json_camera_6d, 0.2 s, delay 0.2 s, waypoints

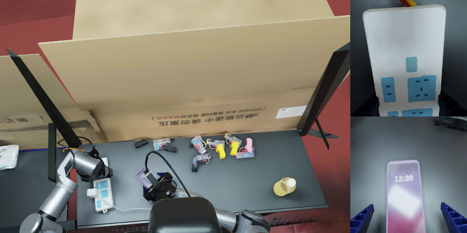R -109 292 1310, -50 -17 85, 71 -64 29, 82. L -339 284 1318, 0 36 93, 98 -19 7, 68. Camera 1365, -1 -41 -91
{"right": {"position": [-0.109, 0.292, 1.310], "rotation": [-0.494, -0.749, -0.440, 0.714, -0.639, 0.287], "gripper": 0.082}, "left": {"position": [-0.339, 0.284, 1.318], "rotation": [-0.205, -0.912, 0.355, 0.979, -0.191, 0.075], "gripper": 0.068}}

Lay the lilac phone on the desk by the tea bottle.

{"right": {"position": [-0.117, 0.294, 1.312], "rotation": [-0.505, -0.741, -0.443, 0.705, -0.650, 0.284], "gripper": 0.083}, "left": {"position": [-0.339, 0.284, 1.318], "rotation": [-0.202, -0.913, 0.354, 0.979, -0.189, 0.071], "gripper": 0.027}}
